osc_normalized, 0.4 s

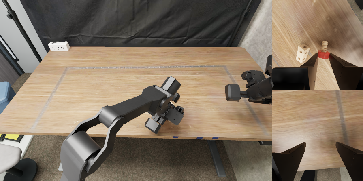R 414 -416 122, 41 -5 -91, -14 -99 -1, 69. L 398 -101 43, 34 -28 -90, -69 57 -44, 20. Camera 21 18 620, 67 1 -74, -1 -100 -2

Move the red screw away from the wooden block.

[0.000, 0.000, 0.000, 0.000, 0.000, 0.000, -0.63, -0.043, 0.147, 0.009, 0.004, 0.000, 0.064, 1.00]
